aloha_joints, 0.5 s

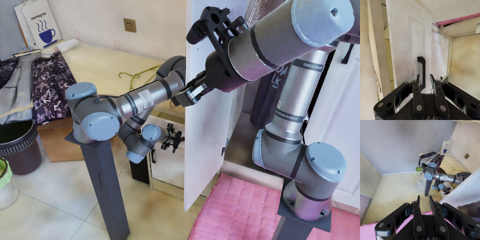R joints 83 -66 -93 -113 45 93, -242 -83 628, 12 70 -71, 99 -17 0, 30. L joints -122 -176 -138 83 112 65, 309 204 -89, 69 0 -72, -72 0 -69, 35. Camera -686 -273 974, 70 30 -65, 40 -92 0
[-2.131, -3.074, -2.408, 1.446, 1.947, 1.140, 0.40, 1.441, -1.148, -1.630, -1.975, 0.790, 1.623, 0.35]

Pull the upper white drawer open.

[-2.155, -2.785, -2.478, 1.042, 1.896, 1.065, 0.39, 1.441, -1.148, -1.630, -1.974, 0.790, 1.623, 0.34]
